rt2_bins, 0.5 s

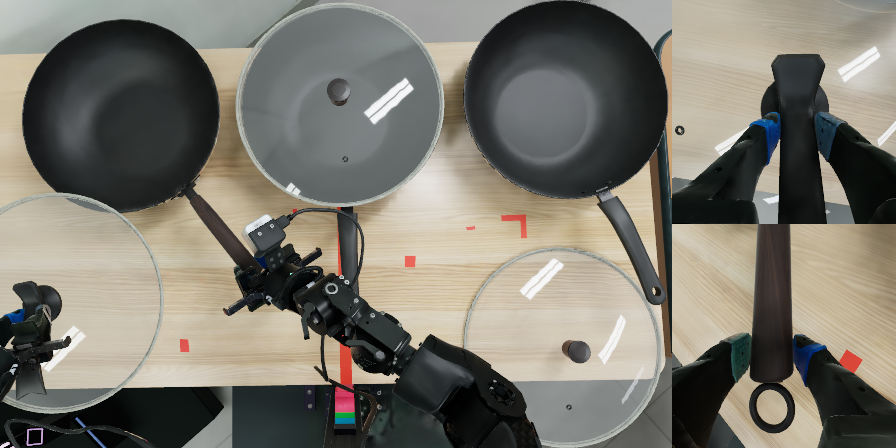R 298 141 100, 25 64 -72, 49 -73 -48, 28. L 238 429 169, 54 9 -83, 17 -99 1, 24. Camera 294 -9 851, 9 1 -100, -2 -100 -2

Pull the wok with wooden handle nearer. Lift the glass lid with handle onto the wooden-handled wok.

0 75 127 127 128 128 129 255 179 108 128 127 132 147 255
